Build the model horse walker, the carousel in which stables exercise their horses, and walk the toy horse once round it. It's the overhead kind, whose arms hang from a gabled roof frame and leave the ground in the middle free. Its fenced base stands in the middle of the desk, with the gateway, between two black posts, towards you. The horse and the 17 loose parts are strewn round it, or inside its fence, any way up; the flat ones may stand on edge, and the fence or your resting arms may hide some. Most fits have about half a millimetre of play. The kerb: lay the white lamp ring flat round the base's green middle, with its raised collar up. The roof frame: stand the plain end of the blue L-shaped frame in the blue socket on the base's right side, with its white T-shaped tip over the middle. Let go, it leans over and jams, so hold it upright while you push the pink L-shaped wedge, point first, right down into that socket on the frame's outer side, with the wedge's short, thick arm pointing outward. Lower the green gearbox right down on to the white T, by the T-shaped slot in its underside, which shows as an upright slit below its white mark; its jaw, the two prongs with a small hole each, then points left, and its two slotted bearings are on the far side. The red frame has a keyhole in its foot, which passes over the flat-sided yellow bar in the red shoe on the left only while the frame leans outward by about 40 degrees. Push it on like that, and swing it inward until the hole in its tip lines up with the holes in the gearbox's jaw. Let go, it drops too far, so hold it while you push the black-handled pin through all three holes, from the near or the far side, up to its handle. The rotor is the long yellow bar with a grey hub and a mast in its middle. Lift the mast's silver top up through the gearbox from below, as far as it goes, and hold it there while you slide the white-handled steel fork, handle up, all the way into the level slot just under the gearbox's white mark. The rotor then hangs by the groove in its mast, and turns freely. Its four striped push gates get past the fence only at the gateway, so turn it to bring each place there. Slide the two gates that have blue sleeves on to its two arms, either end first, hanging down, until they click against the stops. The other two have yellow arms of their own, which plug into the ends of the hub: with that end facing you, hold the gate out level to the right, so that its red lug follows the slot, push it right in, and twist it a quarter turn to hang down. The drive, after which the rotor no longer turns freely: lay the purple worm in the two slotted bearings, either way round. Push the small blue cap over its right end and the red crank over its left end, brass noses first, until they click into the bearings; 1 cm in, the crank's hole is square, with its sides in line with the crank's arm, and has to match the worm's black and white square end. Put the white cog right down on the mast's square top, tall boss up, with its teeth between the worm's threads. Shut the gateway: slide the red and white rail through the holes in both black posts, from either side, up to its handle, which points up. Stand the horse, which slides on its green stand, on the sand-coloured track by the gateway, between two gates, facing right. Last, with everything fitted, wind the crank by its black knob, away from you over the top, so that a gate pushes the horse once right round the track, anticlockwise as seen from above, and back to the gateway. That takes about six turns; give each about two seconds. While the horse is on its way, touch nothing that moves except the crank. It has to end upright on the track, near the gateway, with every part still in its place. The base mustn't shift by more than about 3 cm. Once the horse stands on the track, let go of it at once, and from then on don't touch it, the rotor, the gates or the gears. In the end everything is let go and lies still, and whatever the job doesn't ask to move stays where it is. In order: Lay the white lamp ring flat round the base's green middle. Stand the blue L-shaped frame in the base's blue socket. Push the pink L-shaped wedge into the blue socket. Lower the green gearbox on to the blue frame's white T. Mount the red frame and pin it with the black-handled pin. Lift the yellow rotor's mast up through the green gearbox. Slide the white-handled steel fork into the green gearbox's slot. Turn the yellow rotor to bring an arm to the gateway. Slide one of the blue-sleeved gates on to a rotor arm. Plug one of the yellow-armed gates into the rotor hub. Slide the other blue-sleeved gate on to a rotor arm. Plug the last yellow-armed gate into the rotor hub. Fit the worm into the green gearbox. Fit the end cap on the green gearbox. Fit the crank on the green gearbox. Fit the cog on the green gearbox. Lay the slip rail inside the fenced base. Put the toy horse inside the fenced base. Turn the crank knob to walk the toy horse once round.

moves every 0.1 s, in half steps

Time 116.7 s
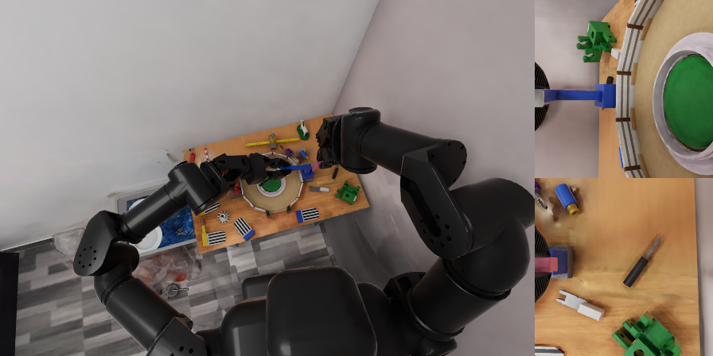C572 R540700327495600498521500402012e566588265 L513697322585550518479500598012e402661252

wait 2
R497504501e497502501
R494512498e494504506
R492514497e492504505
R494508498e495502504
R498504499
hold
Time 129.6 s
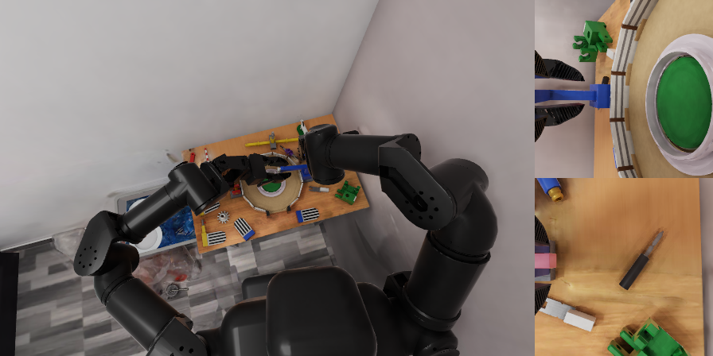C572 R537714326512599501521499402030e565598277 L513699322584551518479501598030e402661252

R500500504 L503490499
R500498504 L503490502
R500498504 L503492502
R500498504 L503492502
R498498506 L503490502
R498498506 L503490502
L504490500
L504490500
L504490500
L503492502
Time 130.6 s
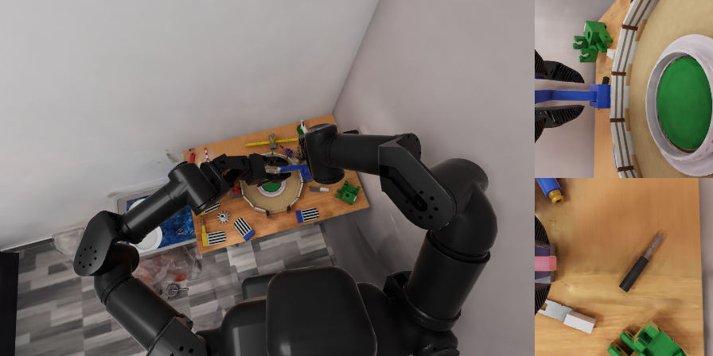C572 R537714327512599502521499402030e565598277 L513699322584551518479501598031e402661252

L503492502
L503492499
L503492499
L502492501
L502494501
L502494501
L502494501
L502494501
L502494501
L502494501
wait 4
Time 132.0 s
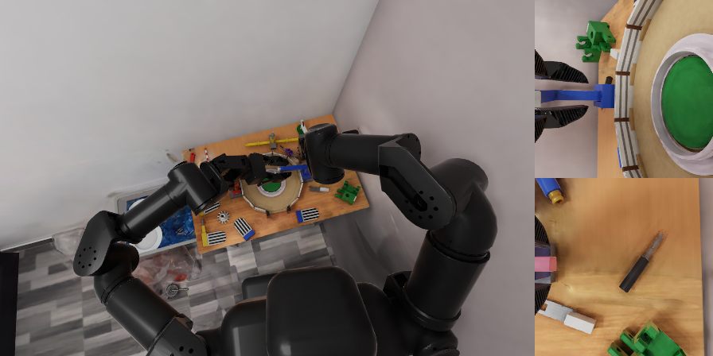C572 R537714327512599502521499402030e565598277 L513698322585550518479500598031e402661252

R500500500502500501470
R500500500502500501470
R501500498500500500479
R501500498500500500489
R501500498500500500489
R501498498500500500489
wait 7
R501504498e494500498
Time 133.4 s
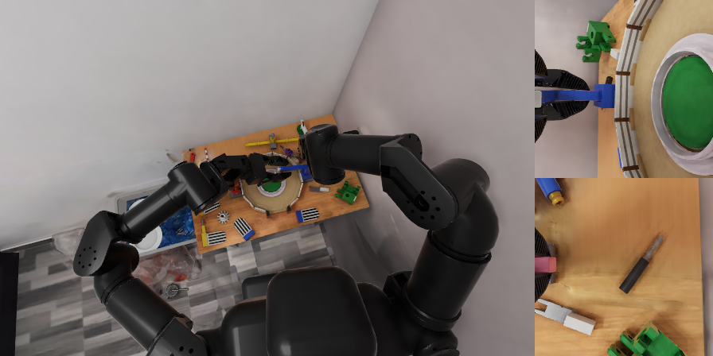C572 R537714327511599503521500402012e565598276 L513698322585550518479500598031e402661252

R500508500e483498496
R500510500e481498497
R501506498e489500498
hold
hold
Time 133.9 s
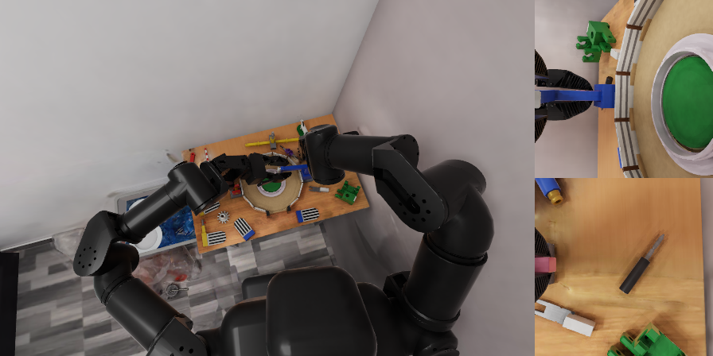C572 R537715327511599503521500402012e563597276 L513698322585550518479500598031e402661252

hold
hold
Re499502502
R500504500e499502502
R500504500e498504503
R500504500e499504502
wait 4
R500502500e499502502
R500504500e501502503
R500504500e501502503
R500504500e501502503
R500504500
R500504500
R500504500
R500504500
R500504500
R500504500
R500504500
R500504500
R500504500500500500520
R500504500500500500520
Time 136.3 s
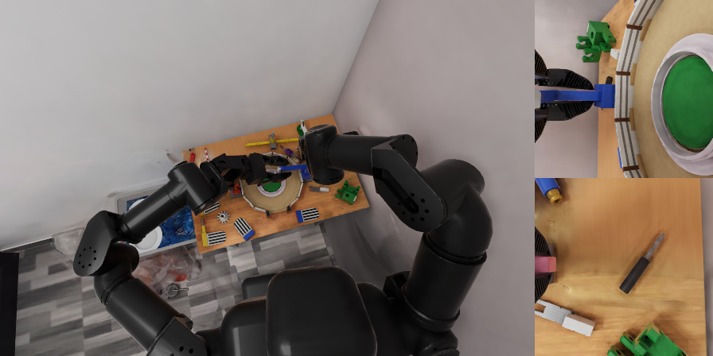C572 R537716326512599502521500402018e562598276 L513698322585550518479500598031e402661252

R500504500500500500517
R500500500500500500508
R500500500
hold
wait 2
L491500499e495492497
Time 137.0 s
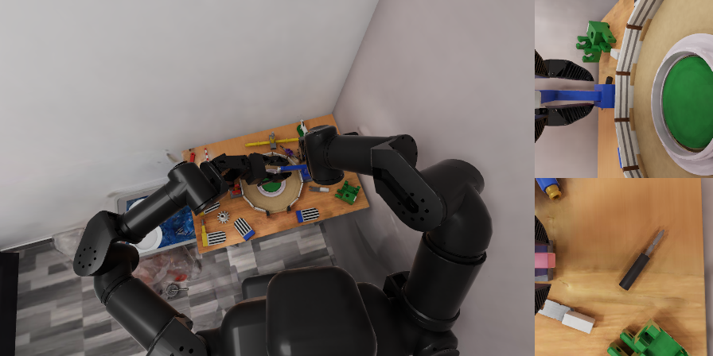C572 R537716326512599502520499402031e562598276 L513697322585550518479500598031e401660251

L470496495502502504500e484472487
L436490492502504508500e471446472
L414480490500502507500e462430456
L399470490e458428440
L396462488499496502500e461436432
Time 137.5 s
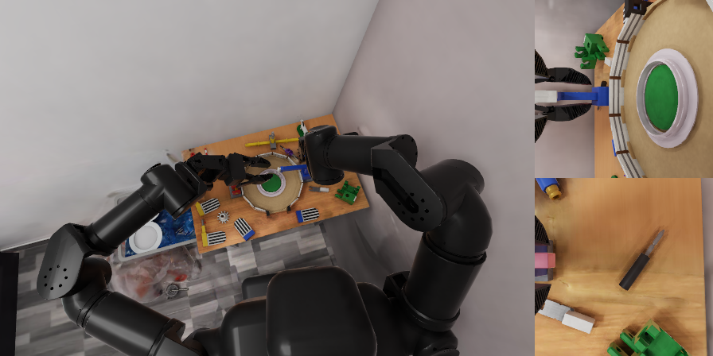C572 R537716326512599502520499402031e562598276 L495692318584552516482500598031e394647242

L406458487499494497500e466450431
L428462487502496494500e474468440
L454476490e484484461
L481492497e494494484
L496500500
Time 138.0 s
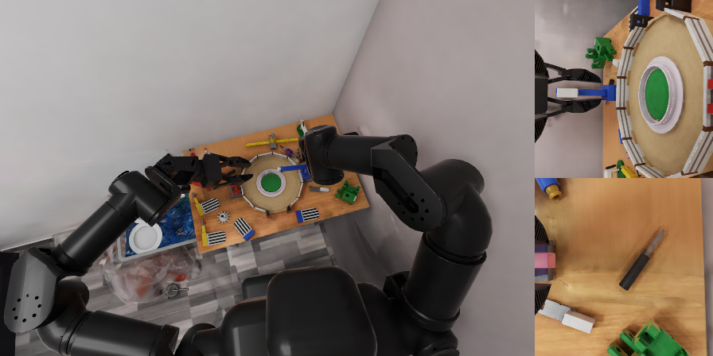C572 R537716326512599502520499402031e562598276 L483685316585550518480500598031e389641232

hold
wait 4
R496478502e501490491
R491440503e505472474
R488426507e506466468
R490454508e506480480
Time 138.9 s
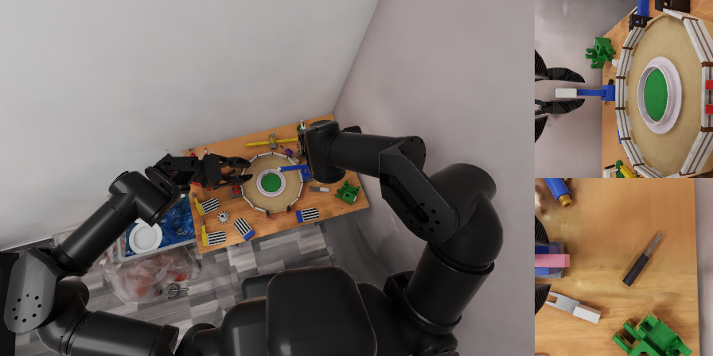C572 R536707326512599501520499402031e563594273 L483686316585550518480500598031e389641232

R497486505
R499496502
R499496502
R499496502
R499496502
R499496502
R497496501
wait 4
R506500502503496499500e505496496
R525500506506484494500e507488490
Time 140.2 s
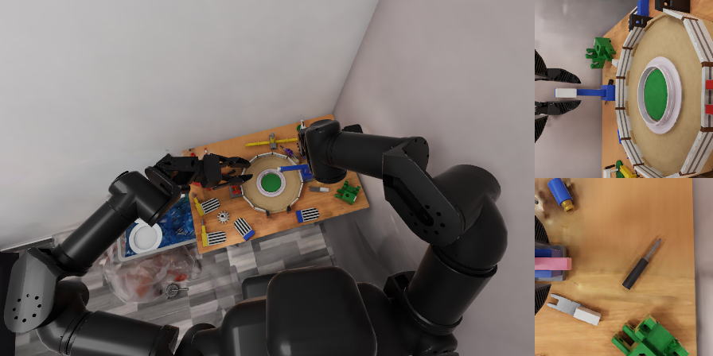C572 R536706326512599503522500402031e563593272 L483686316585550518480500598031e389641232

R546500506510470488500e507480478
R562500500514460483500e509472468
R570502483510452480500e512466460
R574506462503446481500e513464454
R572512440496446483500e515464450
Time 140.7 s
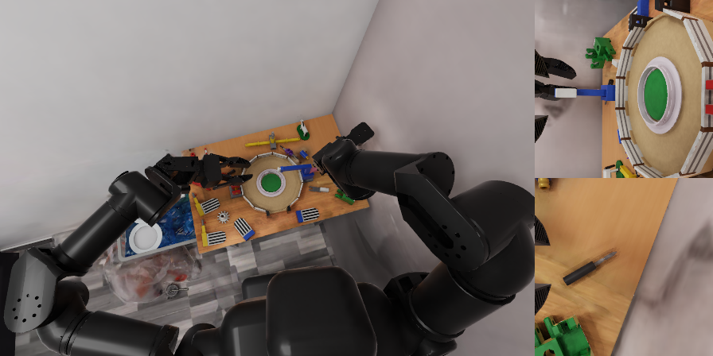C572 R550706325521596519559503419031e566586263 L483686316585550518480500598031e389641232

R568516420490448486500e516466449
R561518406486454489500e515472450
R552518405485464493500e512476455
R539516418486472496500e510484466
R525510447489484498500e506490480
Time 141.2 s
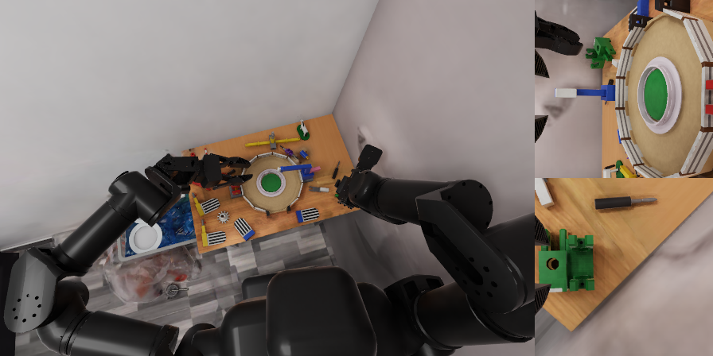C572 R564710303522596517586489450031e569579252 L483686316585550518480500598031e389641232

R510504478496496500500e503496492
R503502495
hold
hold
hold
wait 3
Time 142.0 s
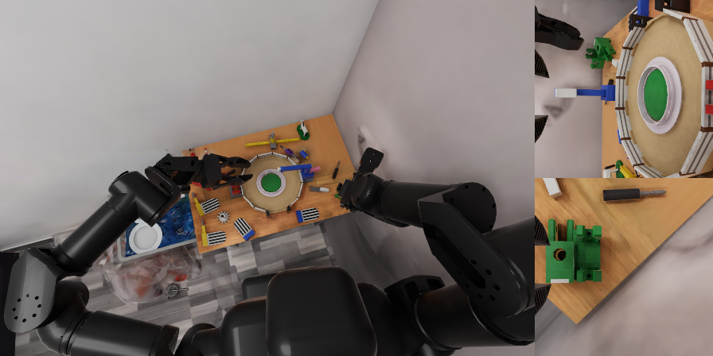C572 R565711302522596517586489451031e570579251 L483686316585550518480500598031e389641232

R498500499500500500531
R498500499500500500531
R500500500500500500523
R502500501500500500509
hold
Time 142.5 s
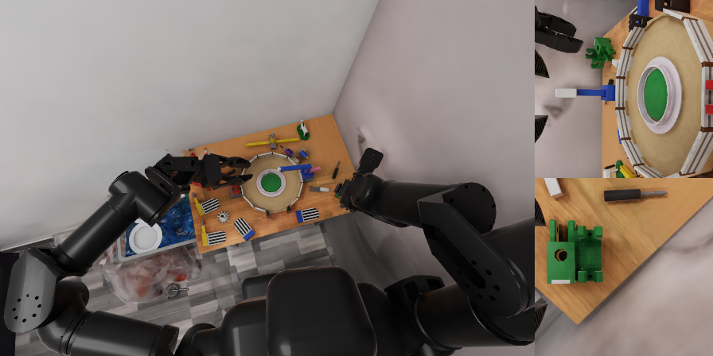C572 R565711301522596517586489451062e569580252 L483686316585550518480500598031e389641232

hold
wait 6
R505526508e493514529
R515576517498500499500e482542576
R522590514e477552587
R514552500e487530546
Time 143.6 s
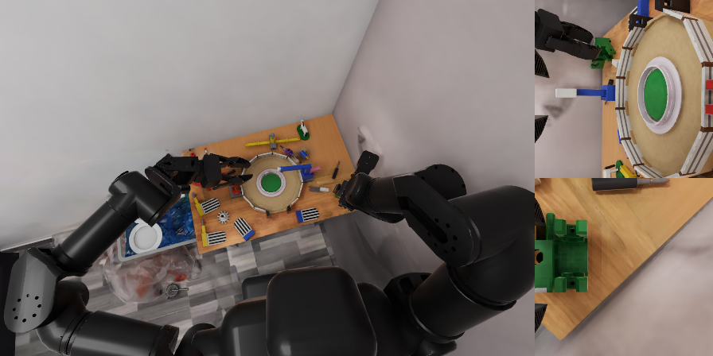C572 R567723304522596516586488451062e567585262 L483686316585550518480500598031e389641232

R506514499
hold
hold
hold
R502498501500498500460
R500498500500498500460
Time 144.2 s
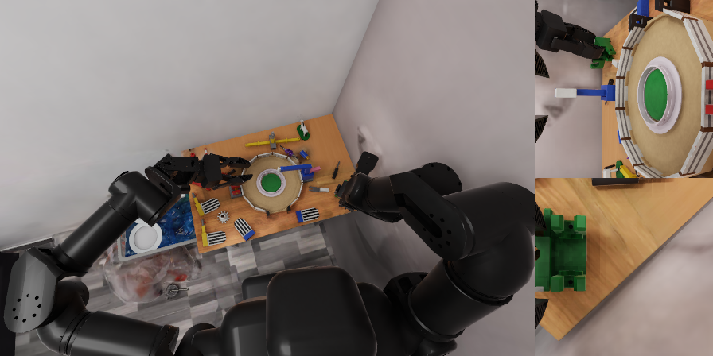C572 R568724304522596516587488452049e567586264 L483686316585550518480500598031e389641232

R500500500500500500460
R498500499500500500460
R498500499500500500460
R500500500500500500460
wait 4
R499490502e505494492
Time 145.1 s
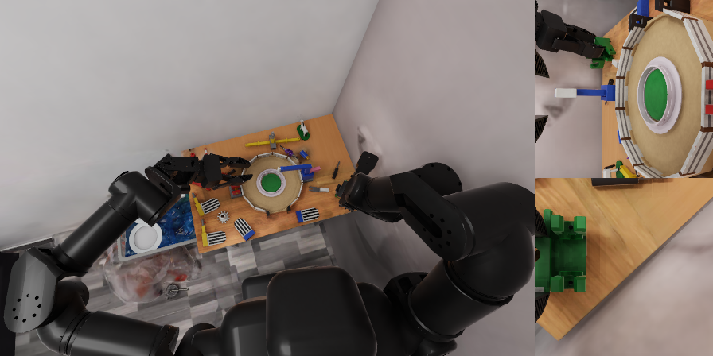C572 R568724304522596516587488452044e567585262 L483686316585550518480500598031e389641232

R497460508500504500490e512480470
R496422517e520462439
R496390521502504501490e526454415
R497372515e532454399
R497364508503500502490e533460393
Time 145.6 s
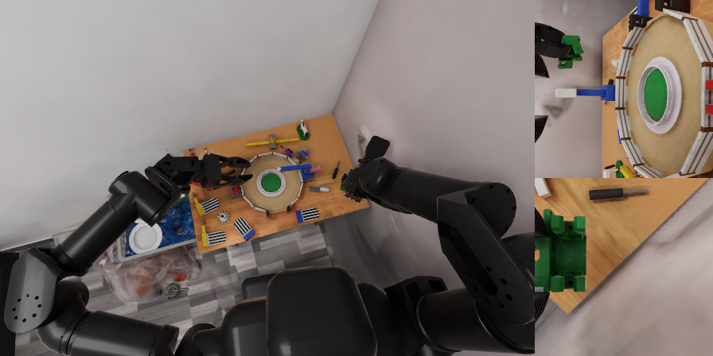C572 R567704305523596513586486450044e572578248 L483686316585550518480500598031e389641232

R500372500505498503490e532470399
R502394497506496502490e526482415
R502434497e516490446
R500472500e507496478
R500492500
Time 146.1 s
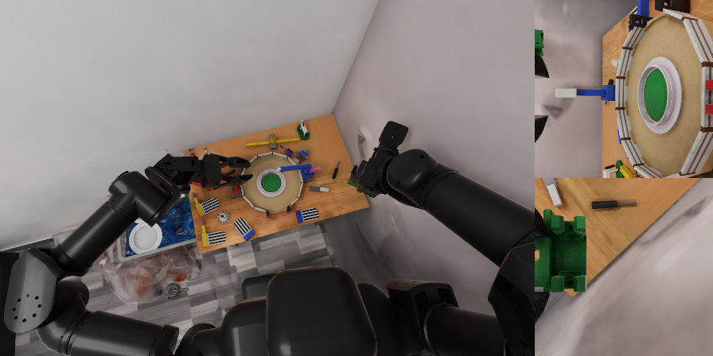C572 R568683304522596516587488452044e577573232 L483686316585550518480500598031e389641232

hold
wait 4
R487498509500496500490e497500508
R454494530501482498490e487504527
R407494552499464497490e475510553
R361494565501450498490e466516575
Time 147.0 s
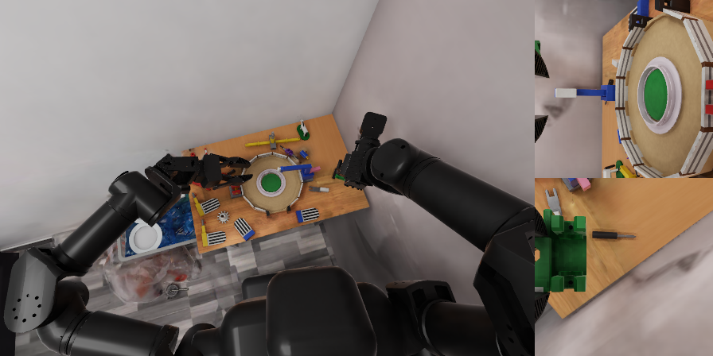C572 R555681312520596520594487468044e574575238 L483686316585550518480500598031e389641232

R322496561501442503490e461524587
R298498543499440509490e458532587
R296496525499444513490e460538584
R315494507496454517490e465538573
R353492496496466517490e473534556
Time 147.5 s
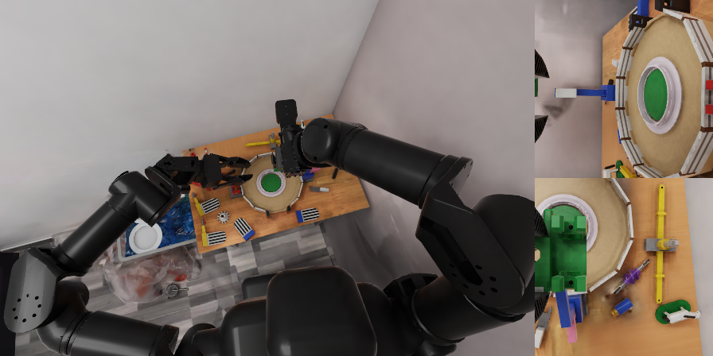C572 R508679320500597525599497514044e565582257 L483686316585550518480500598031e389641232

R411494495498478511490e483522534
R463498498498490503490e492510516
R491502499
hold
R498504499
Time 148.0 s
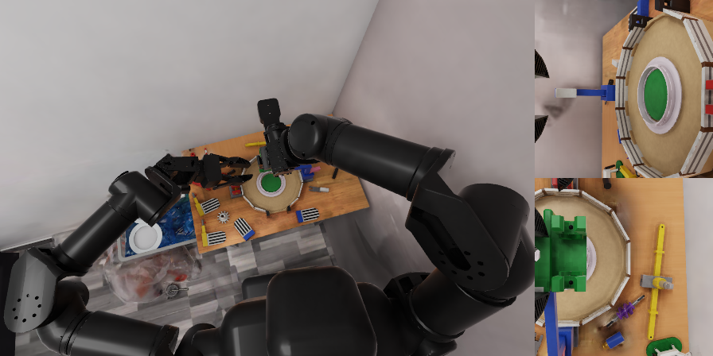C572 R500678320495597523598500521044e563585261 L483686316585550518480500598031e389641232

R498504499
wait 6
R500506500e498500499
R500516500e497500501
R503520499e496502502
R504512498e499500502
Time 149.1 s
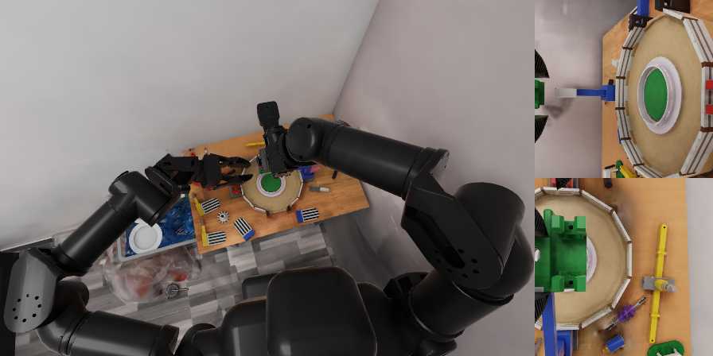C572 R500681320495597523598500521044e562585262 L483686316585550518480500598031e389641232

R501504498
hold
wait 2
R503504499e501498498
R504512500e500500500
R504514500e500500500
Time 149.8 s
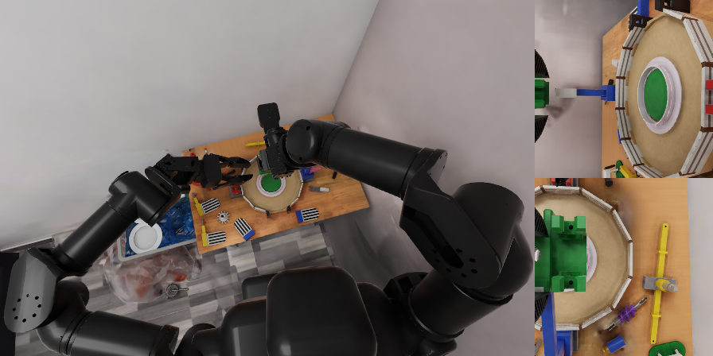C572 R500682320495597523598500521044e562585262 L483686316585550518480500598031e389641232

R503508499e503500499
hold
hold
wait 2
R502504501502500501490e503498499
R502512501e503500502
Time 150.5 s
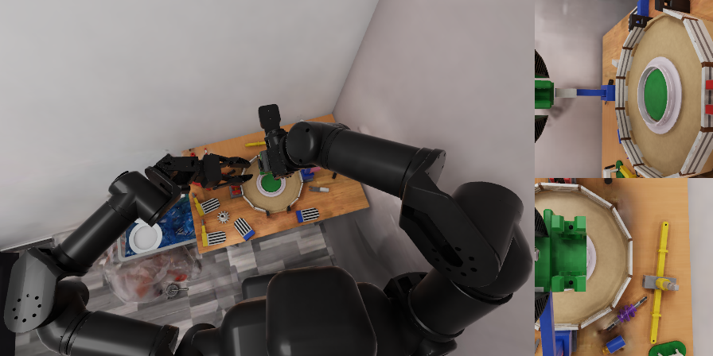C572 R500684320495597524598500521044e562586262 L483686316585550518480500598031e389641232

R501512498e502502504
R498506499e501502503
R501504498
R501504498
R501504498
R499504497
R499504497
R501504498
R501504498
R499504497
R501502498e498500499
R500496500e499498497
R500492500e500498496
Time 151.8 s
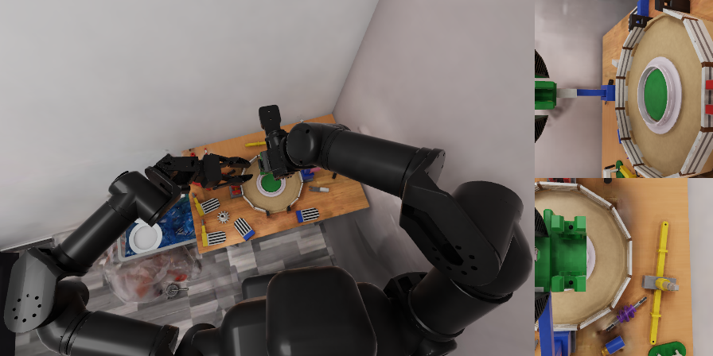C572 R500684320494597524598500521044e562586262 L483686316585550518480500598031e389641232

R500494500e500498496
R501494503
R499496502
R499496502
R499496502
R499496502
R499496502
hold
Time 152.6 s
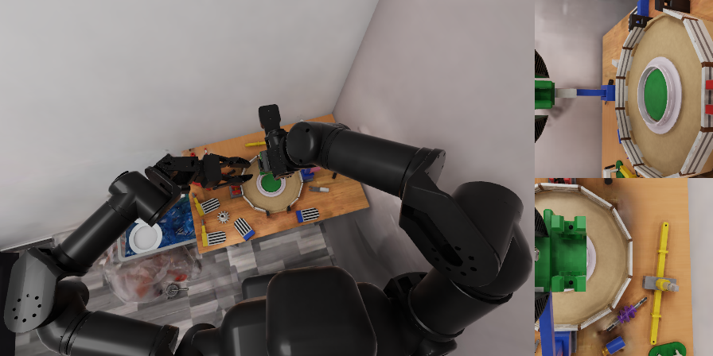C572 R500684320495597524598500521044e562586262 L483686316585550518480500598031e389641232

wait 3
R501502498e501500498
R501508498e499500502
R499510497e498502503
R499508497e501502503
R499506497
R499504497
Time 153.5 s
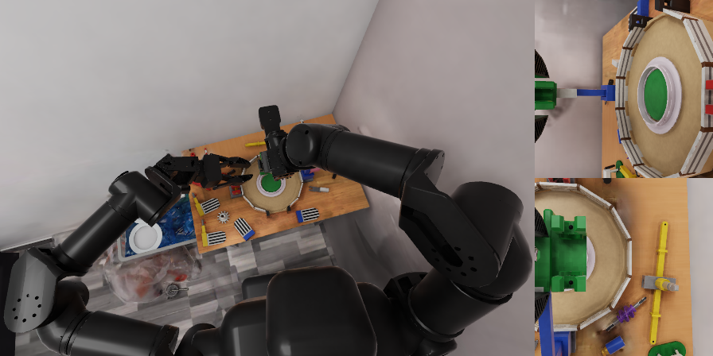C572 R500684320495597524598500521044e562586262 L483686316585550518480500598031e389641232

R499504497
R499504497
R499504497
R499504497
R499504497
R499504497
R501500498e498500499
R500494500e499498497
R500492500e499498497
R499494502e501498498
R501494503
R499496502
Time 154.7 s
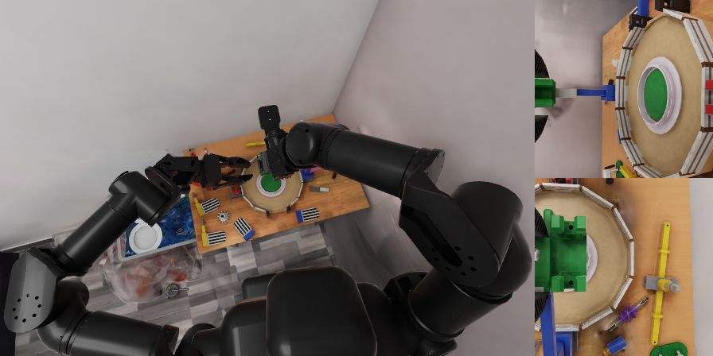C572 R500684319495597524598500521044e562586262 L483686316585550518480500598031e389641232

R499496502
R499496502
R501496503
R501496503
R499496502
R499496502
R499496502
R501496503
R501496503
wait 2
R499502502e500500500
R499508502503500499490e499500502
R497510501e499502502
R498508496e499502502
R498504499
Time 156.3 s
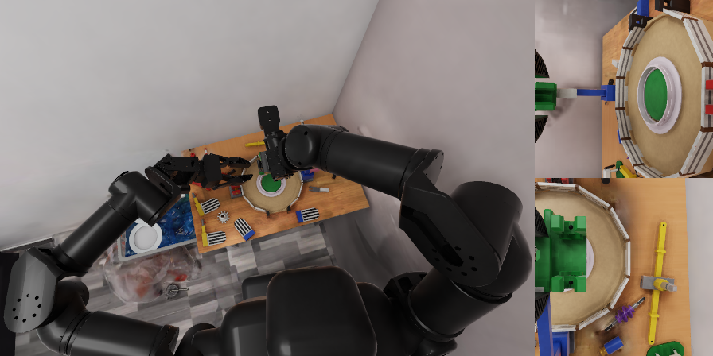C572 R500684320495597525598500521044e562586262 L483686316585550518480500598031e389641232

R499504497
R499504497
R499504497
R499504497
R499504497
R499504497
hold
R500500500e500500500
R500496500e499498497
R500494500e499498497
R501494503e502498497
R500494504
R501496503
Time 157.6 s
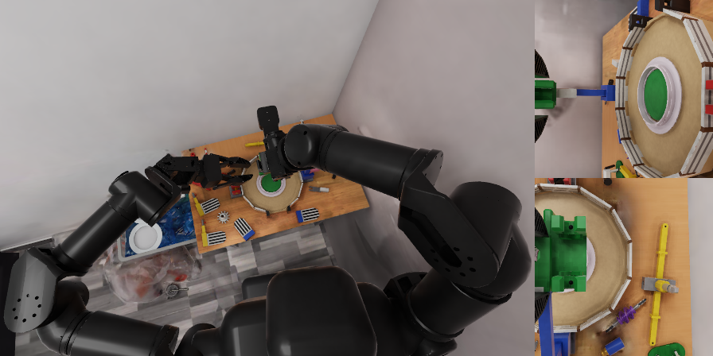C572 R500684320495597525598500521044e562586262 L483686316585550518480500598031e389641232

R501496503
R501496503
R501496503
R501496503
R501496503
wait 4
R503498499e501498498
R504496498e502498497
R502496497e501498498
Re500500500
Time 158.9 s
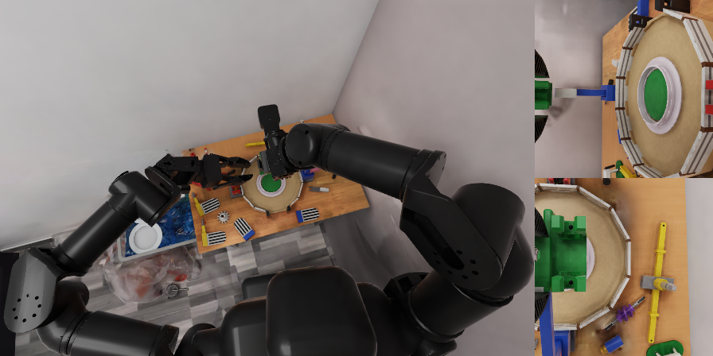C572 R500683320495597525598500521044e562585261 L483686316585550518480500598031e389641232

hold
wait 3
R501504498e499502502
R503512499e499502502
R502514501e499502502
R502510501e499502502
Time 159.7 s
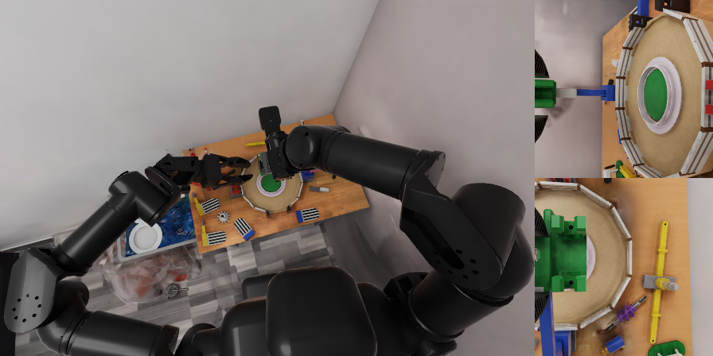C572 R500684320495597525598500521044e562585261 L483686316585550518480500598031e389641232

R500506500
R500504500
R500504500
R500504500
R500504500
R500504500
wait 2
R501500498e502500501
R500494500e503500499
R500492500e503500499
R499494502e503498499
R497496501
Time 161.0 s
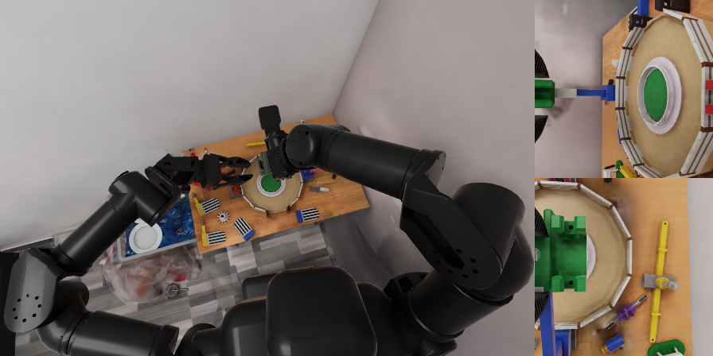C572 R500684320495597525598500521044e562585261 L483686316585550518480500598031e389641232

R497496501
hold
hold
Re501498498
R497498498e498500499
R495500497e498500499
Re498500499
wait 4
R500502500e500500500
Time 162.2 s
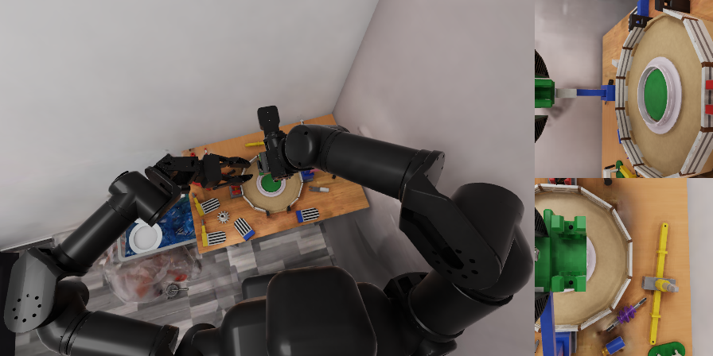C572 R500684319495597525598500521044e562585261 L483686316585550518480500598031e389641232

R502506501e501502503
R502508501e501502506
R500506500e502502504
hold
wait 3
R500512500e500504504
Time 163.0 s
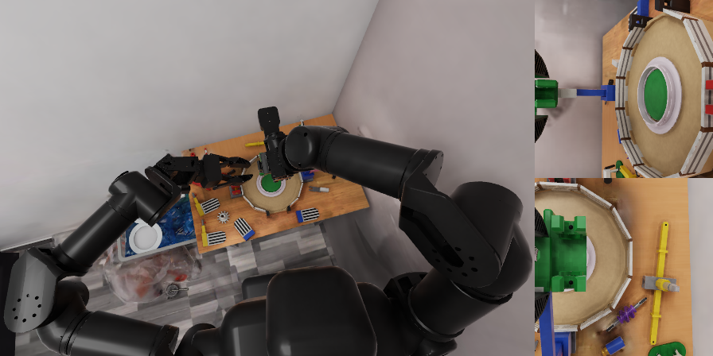C572 R500685319495597525598500521044e562586262 L483686316585550518480500598031e389641232

R500530500e499510513
R499536497e499512516
R499520497e499506509
R499504497
R500500500
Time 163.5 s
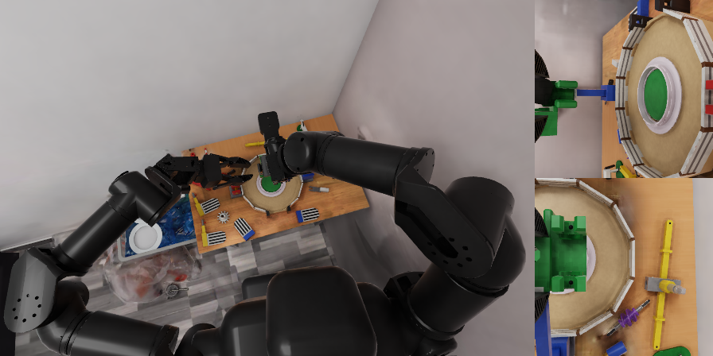C572 R500690319495597525598500521044e562587264 L483686316585550518480500598031e389641232

hold
hold
R500502500e499502502
R500506500e500504504
R500508500498500499490e498504506
R500504500e498504503
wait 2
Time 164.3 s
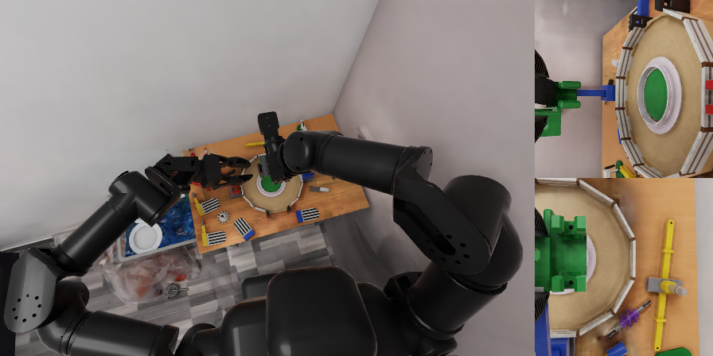C572 R500691320495597524598500521044e562588265 L483686316585550518480500598031e389641232

hold
hold
R501502498500500500514
R501502498500500500514
R500500500500500500512
R500500500500500500506
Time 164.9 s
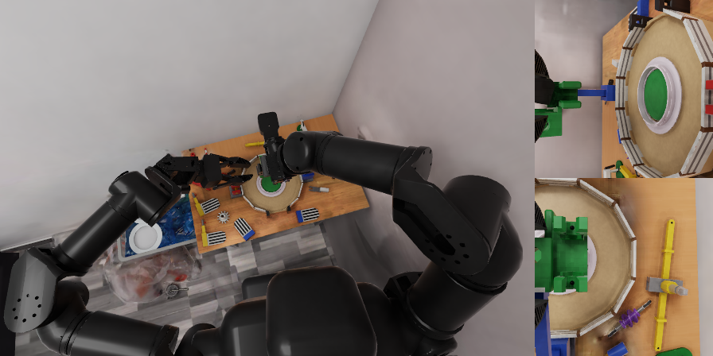C572 R500691320495597524598500521056e562588265 L483686316585550518480500598031e389641232

hold
hold
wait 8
R502478497e507494493
R504440486e521480475
R503426485e524476470
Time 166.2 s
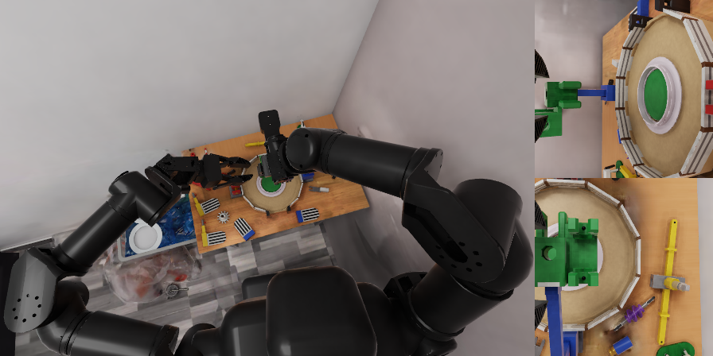C572 R501684317496597524598499521057e564586263 L483686316585550518480500598031e389641232

R497454493e512486482
R498486499
hold
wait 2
R513504499500504500500e503496495
R546520492498512499500e507486478
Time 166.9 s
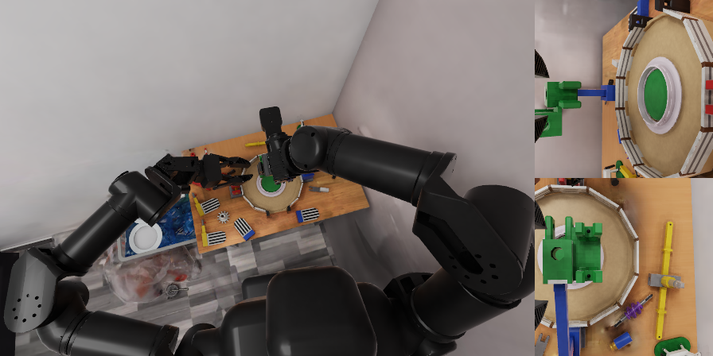C572 R502682316495597524598500519057e566583259 L483686316585550518480500598031e389641232

R590536482494522498500e513476458
R622542474494532498500e518470443
R628538471497536501500e520470436
R612530470499532502500e518476443
R576518478499522502500e512486463
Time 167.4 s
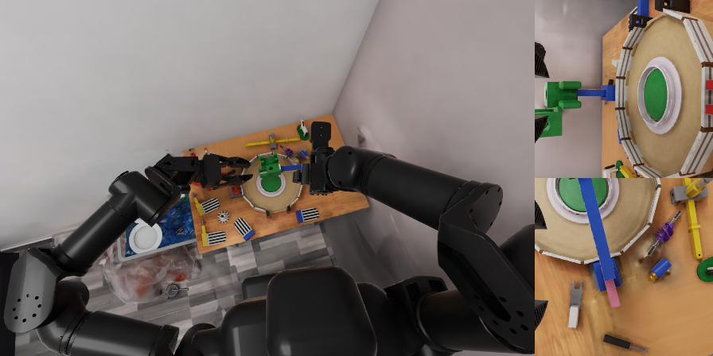C572 R529690310500598521600502493057e569577247 L483686316585550518480500598031e389641232

R533508490500510500500e505494484
R508502498
hold
hold
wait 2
R525530528499512502500e498510529
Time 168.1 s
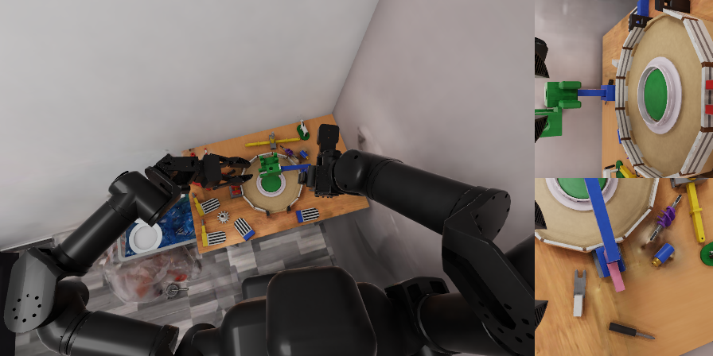C572 R532692310500598522599502489057e570578247 L483686316585550518480500598031e389641232

R592600579501538503500e493536584
R665658602503554495500e490564622
R664640567502542489500e492560602
R584568521500518493500e496532547
R521516504
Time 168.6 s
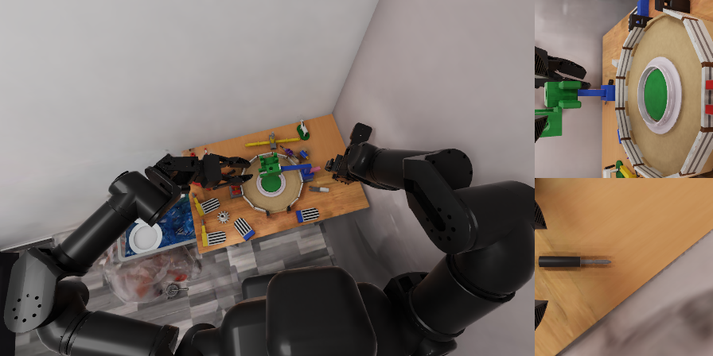C572 R558716326509597523592501460057e569588266 L483686316585550518480500598031e389641232

hold
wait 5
R502528508e496518521
R505578525e488550559
R509592520e485562567
R507554504e492536535
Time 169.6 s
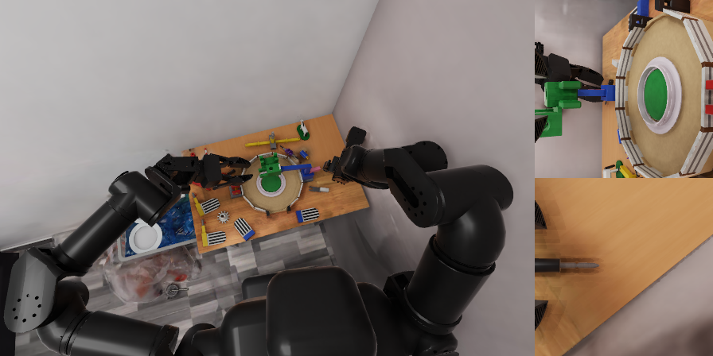C572 R559729329509597523592501461057e567595274 L483686316585550518480500598031e389641232

R502514501
hold
hold
hold
hold
R500500500500500500460
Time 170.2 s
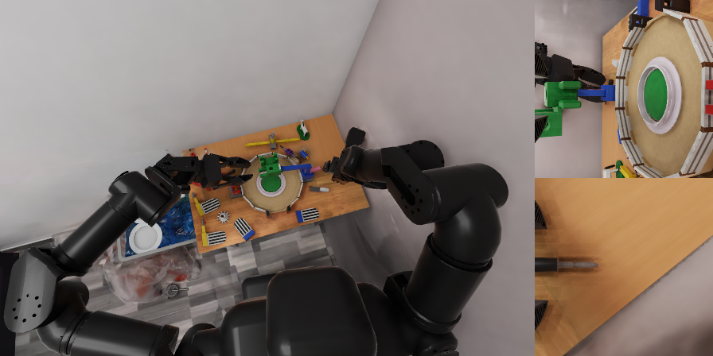C572 R559729330509597523592501461053e566596275 L483686316585550518480500598031e389641232

R500500500500500500460
R500500500500500500460
R500500500500500500470
R500500500500500500482
R500500500500500500489
